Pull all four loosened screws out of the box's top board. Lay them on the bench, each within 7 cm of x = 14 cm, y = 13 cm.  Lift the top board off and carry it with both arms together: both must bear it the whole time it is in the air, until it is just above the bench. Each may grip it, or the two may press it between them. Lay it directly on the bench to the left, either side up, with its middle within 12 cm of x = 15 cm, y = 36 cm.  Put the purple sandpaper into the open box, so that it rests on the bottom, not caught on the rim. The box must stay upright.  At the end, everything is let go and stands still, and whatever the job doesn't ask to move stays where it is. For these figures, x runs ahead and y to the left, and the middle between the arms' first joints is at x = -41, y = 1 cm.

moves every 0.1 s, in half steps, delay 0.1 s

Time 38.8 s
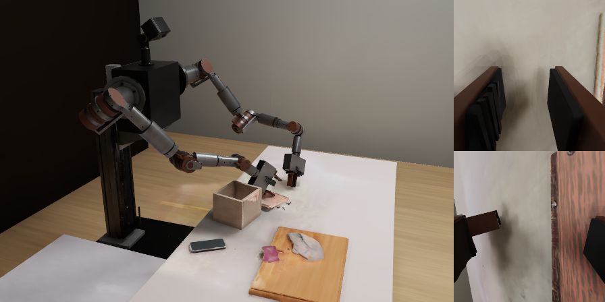C520 R561719723570563534453576455072e450653652 L582727744482585451437452439026e530656822

R494468496
R485462488494486500474
R475462484485474501474
R474474476475458501492 L493490494
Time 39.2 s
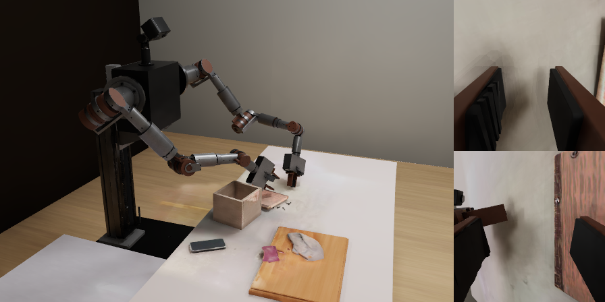C520 R558713722566565536455574449050e450655647 L582727744482585451437452439026e530656822

R473482478467444502500e549468431 L488480490
R474488471465442502500e551458441 L479480478499498498500
R473486472465442502500 L469488469
R471488472465442502500 L462496467500498500500
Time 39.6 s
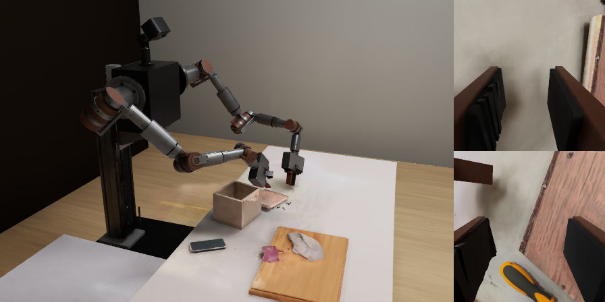C520 R550710718548576543482557420045e457651635 L579723741484585450437452439026e529658823

R469490473465440502500 L463500464
R469490473465442502500 L463504464500496500500
R469488475467442502500 L463502464
R470488477467440502500 L462502465500498500500
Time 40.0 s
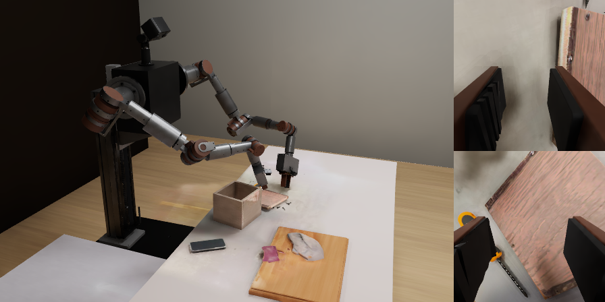C520 R543709711527588538521533408045e465641633 L571723733485585450439452437026e524662821

R470492477465442502500 L462502465500496500500e473522478
R473496480465442502500 L469502473e476518481
R474498482465440502500 L477502479
R474504482469448503500 L490500489
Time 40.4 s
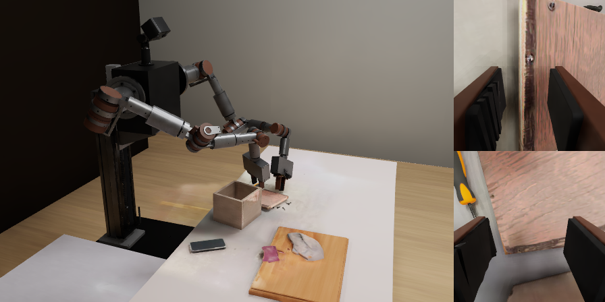C520 R536709706511597522561511421045e469630640 L564724726486585449440452436026e520666818

R477508483471454502500 L497500497
R477522483481474505500
R475530486489494506500
R481540484493500505500
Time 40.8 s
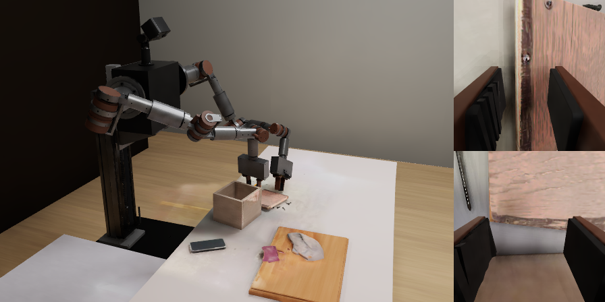C520 R531711703504600507579501439045e469623649 L564724726486585450440452436026e519666818

R484546487493500505500
R488538492495500504500
R490526497e490500525
R496514500
